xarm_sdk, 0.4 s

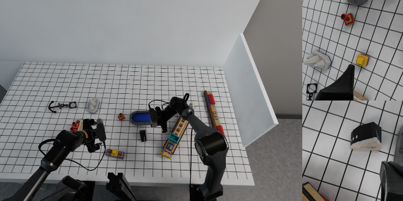R 315 -50 96, -13 49 -86, 96 29 1, 0. L 222 215 186, 48 -18 -86, -87 -27 -42, 87. Camera -101 -35 988, 54 0 -84, 3 -100 2
right.set_servo_cartesian([315.0, -49.6, 96.1, 179.2, -30.2, 107.1])
right.set_gripper_position(0)
left.set_servo_cartesian([221.8, 215.1, 185.8, -153.9, -16.6, -80.6])
left.set_gripper_position(737)

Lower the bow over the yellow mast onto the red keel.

right.set_servo_cartesian([314.1, -48.4, 89.3, 179.7, -30.4, 106.5])
left.set_servo_cartesian([223.7, 217.1, 188.5, -153.0, -16.6, -80.6])
left.set_gripper_position(735)
